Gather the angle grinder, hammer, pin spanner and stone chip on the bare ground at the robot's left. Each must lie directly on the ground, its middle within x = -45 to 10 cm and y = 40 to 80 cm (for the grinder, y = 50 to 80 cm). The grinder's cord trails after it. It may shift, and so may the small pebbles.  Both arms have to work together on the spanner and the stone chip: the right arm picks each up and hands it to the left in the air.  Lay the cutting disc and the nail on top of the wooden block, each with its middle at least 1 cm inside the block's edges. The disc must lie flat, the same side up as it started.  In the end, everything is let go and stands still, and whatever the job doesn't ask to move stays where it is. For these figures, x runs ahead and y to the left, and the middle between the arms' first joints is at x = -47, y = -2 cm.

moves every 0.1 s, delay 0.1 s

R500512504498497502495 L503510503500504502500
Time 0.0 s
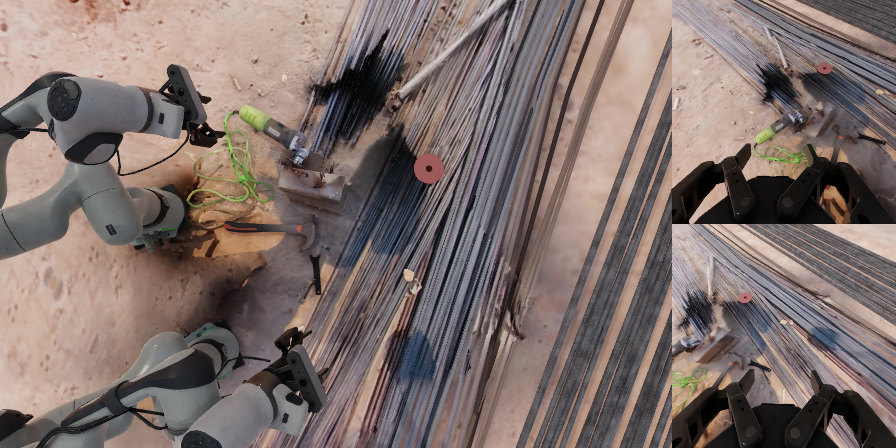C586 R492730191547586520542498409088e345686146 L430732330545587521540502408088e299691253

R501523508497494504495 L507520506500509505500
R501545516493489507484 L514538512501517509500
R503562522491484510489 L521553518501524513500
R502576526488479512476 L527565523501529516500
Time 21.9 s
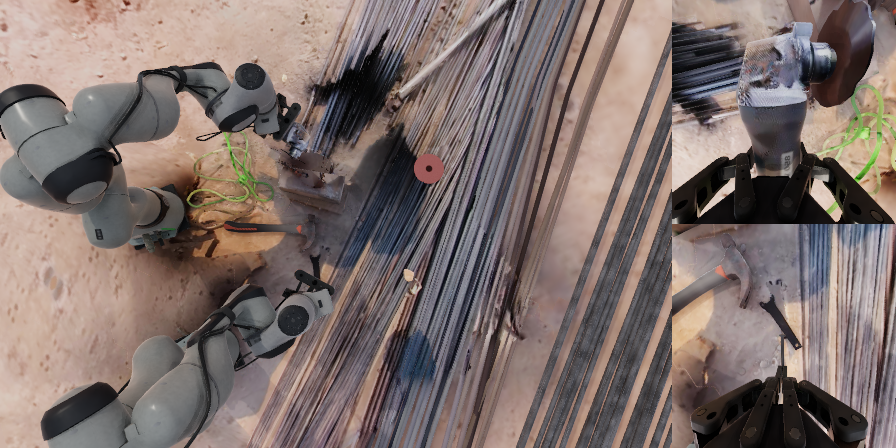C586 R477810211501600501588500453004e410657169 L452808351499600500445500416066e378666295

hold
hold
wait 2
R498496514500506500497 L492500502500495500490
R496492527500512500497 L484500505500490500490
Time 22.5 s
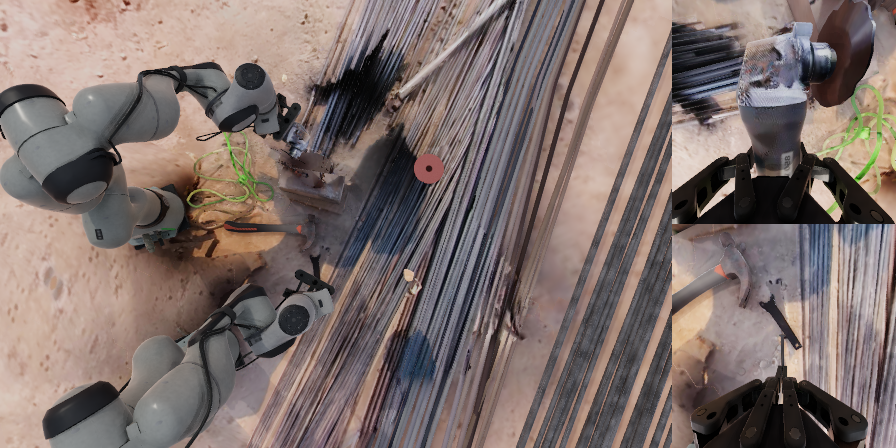C586 R477810211501600501588500453004e411657169 L452808351499600500445500416066e378666295

R491486552500521500497 L468500509501481500490
R486482571500528501497 L456499512501474500490
R483480584501533502497 L445499515501468500490
R482481588501536502497 L439497518502466500490
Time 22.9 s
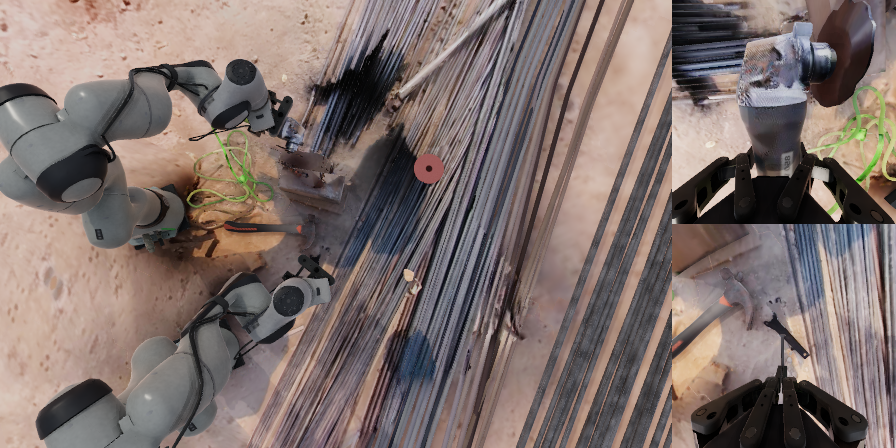C586 R476806225503600500576498435004e410657172 L444808353499600498461498408066e374665295

R483484587501537503497 L438496520503464499490
R484488584501538504497 L439496521504464499490
R484491587501536504497 L441495520504464499490
R483494592501534504497 L442495521504464499490
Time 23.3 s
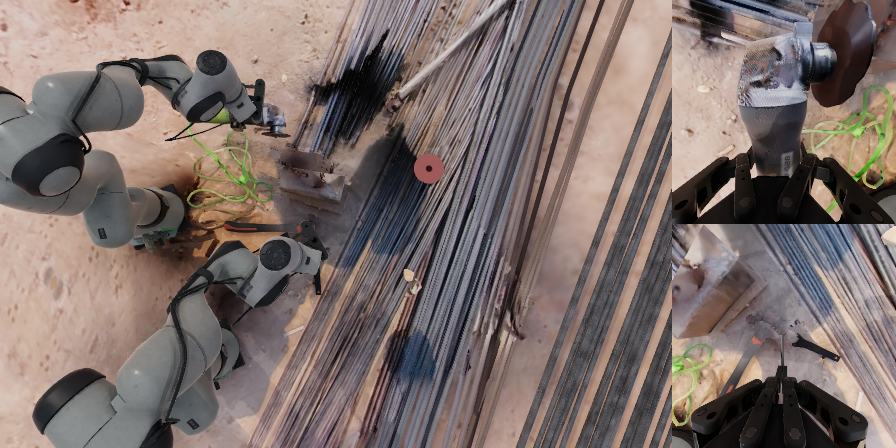C586 R471800247504600500551498414004e411658177 L427809358498600497491497400066e365664296

R482498598501533504497 L443495521504464499490
R482501601500532504497 L443495523504464499490
R484505602500532503497 L443495524504463499490
R485508602499532503497 L442495525505463500490
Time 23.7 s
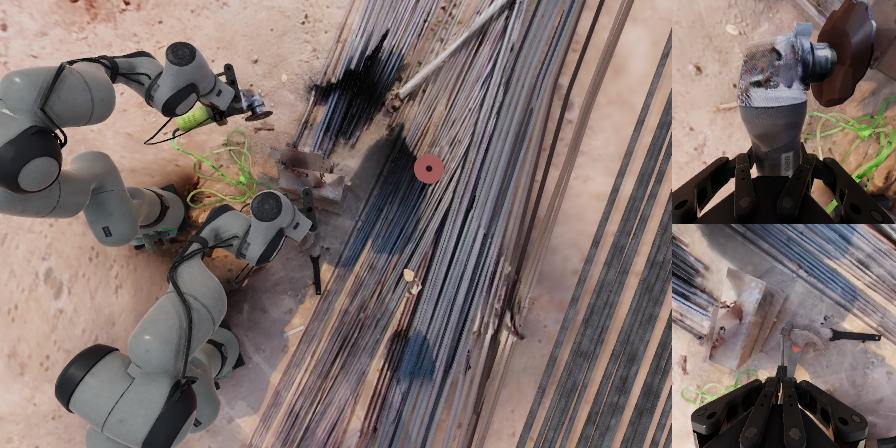C586 R465797278503600501513501401004e419662190 L407809362499600496532496405066e354663295

R488511588499529503497 L442494525505464500490
R491512575499526503497 L442494526505464501490
R497518551499517502497 L442494526505464501490
R501522531499509501497 L441494527505464501490
